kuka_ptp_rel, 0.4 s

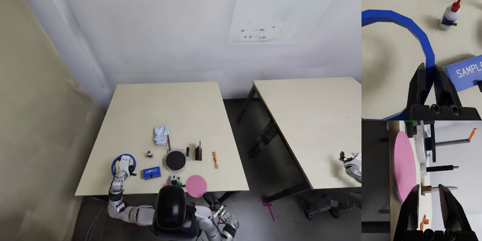R joints 30 -26 -34 -2 -91 -79 -43, 130 -182 46, 74 67 -5, 12 -5 99, 24. L joints -16 67 32 -18 -53 90 -19, 285 290 133, 67 -12 -74, -17 -99 0, 12. Camera -65 -41 1072, 62 1 -79, 0 -100 -2

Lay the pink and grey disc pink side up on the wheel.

R: PTP_REL {A1 2.70, A2 -1.78, A3 9.35, A4 2.34, A5 -3.47, A6 14.48, A7 -8.90}
R: GRIP(24.0)
L: GRIP(0.0)
